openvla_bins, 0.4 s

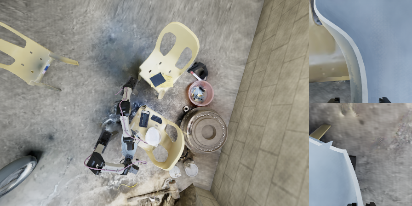R -236 508 1341, -7 1 100, -28 96 -3, 5. L -222 295 1345, -13 9 99, -57 81 -15, 23. Camera 1494, 0 -5 -100

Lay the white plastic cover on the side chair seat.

128 128 128 127 128 128 0 127 128 128 128 128 128 0
